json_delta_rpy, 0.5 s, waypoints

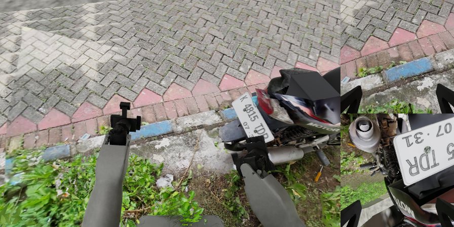R 410 -329 716, 49 -63 -60, 86 27 42, 90. L 595 267 670, 80 5 -60, -3 -99 -11, 89. Base. Camera 162 61 1390, 54 0 -84, 0 -100 0

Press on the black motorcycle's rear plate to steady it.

{"right": {"position": {"x": 0.1, "y": 0.0, "z": 0.1}, "rotation": {"roll": 0.2, "pitch": -0.3, "yaw": -0.3}, "grip": 0.99}, "left": {"position": {"x": -0.2, "y": 0.1, "z": 0.0}, "rotation": {"roll": 0.0, "pitch": 0.2, "yaw": 0.0}}, "base": {"forward": 21.9, "left": 11.6, "turn_left": -0.4}}
